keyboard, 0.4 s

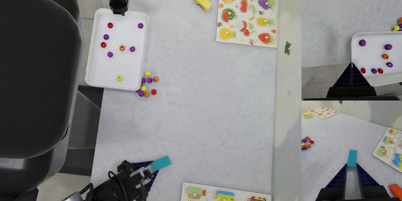R 10 880 -58, 69 58 44, 54 0 -84, 30. L -92 855 454, 7 99 -13, -11 -13 -99, 2. Camera 923, 0 98 17, 100 0 0

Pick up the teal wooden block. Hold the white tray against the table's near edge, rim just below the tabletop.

R> a2 r7 w35 q5 x30 L> a56 f5 w5 x2
